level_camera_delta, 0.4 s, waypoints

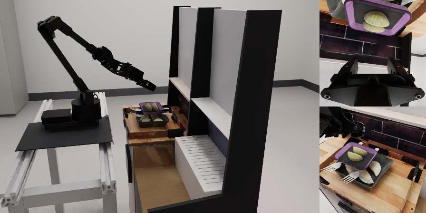R -39 311 1129, 80 55 26, -38 11 92, 53. Camera 451, 0 33 94, 100 0 0

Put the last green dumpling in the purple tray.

R498495500501500498501
